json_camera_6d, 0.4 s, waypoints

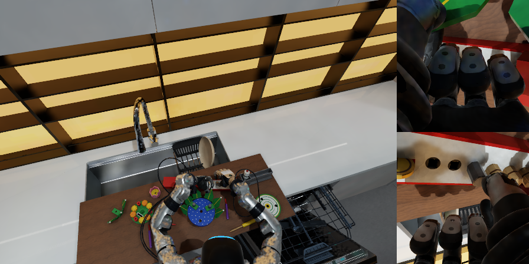R 95 248 1034, -50 60 62, 28 80 -54, 18, tips 14 -91 142, 11 -119 140, 12 -90 92, 28 -90 92, 44 -95 87. L 57 276 952, 48 87 10, 44 -34 83, 4, tips -4 104 130, -7 119 129, 0 97 84, 14 99 85, 28 102 82. Camera 1038, -1 -63 -78
{"right": {"position": [0.095, 0.248, 1.034], "rotation": [0.817, 0.095, 0.568, 0.281, 0.795, -0.537], "gripper": 0.018, "thumb": [0.014, -0.091, 0.142], "index": [0.011, -0.119, 0.140], "middle": [0.012, -0.090, 0.092], "ring": [0.028, -0.090, 0.092], "little": [0.044, -0.095, 0.087]}, "left": {"position": [0.057, 0.276, 0.952], "rotation": [-0.763, 0.353, 0.542, 0.436, -0.338, 0.834], "gripper": 0.004, "thumb": [-0.004, 0.104, 0.130], "index": [-0.007, 0.119, 0.129], "middle": [0.000, 0.097, 0.084], "ring": [0.014, 0.099, 0.085], "little": [0.028, 0.102, 0.082]}}

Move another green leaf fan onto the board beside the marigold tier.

{"right": {"position": [0.095, 0.248, 1.034], "rotation": [0.818, 0.097, 0.567, 0.279, 0.795, -0.539], "gripper": 0.021, "thumb": [0.014, -0.091, 0.142], "index": [0.011, -0.119, 0.140], "middle": [0.012, -0.090, 0.092], "ring": [0.028, -0.090, 0.092], "little": [0.044, -0.095, 0.087]}, "left": {"position": [0.035, 0.268, 0.959], "rotation": [-0.752, 0.511, 0.416, 0.218, -0.402, 0.889], "gripper": 0.000, "thumb": [-0.004, 0.103, 0.130], "index": [-0.007, 0.119, 0.129], "middle": [0.000, 0.097, 0.084], "ring": [0.014, 0.099, 0.085], "little": [0.028, 0.102, 0.082]}}
